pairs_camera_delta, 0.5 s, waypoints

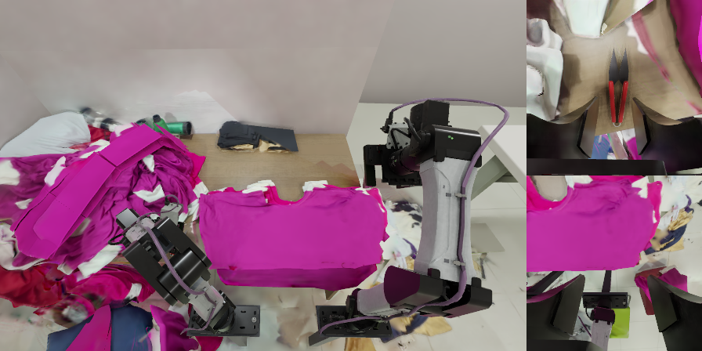R 317 21 633, 1 15 99, 100 1 -1, 85. L -313 238 837, 14 13 98, 97 20 -16, 44. Camera 822, -1 -63 -78

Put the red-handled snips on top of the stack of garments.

R: position x=+0 y=+0 z=+0 rotation rx=-0.3 ry=+0.4 rz=-0.1 grip=+1 | L: position x=+2 y=+5 z=+3 rotation rx=-0.2 ry=-0.5 rz=-0.3 grip=-5
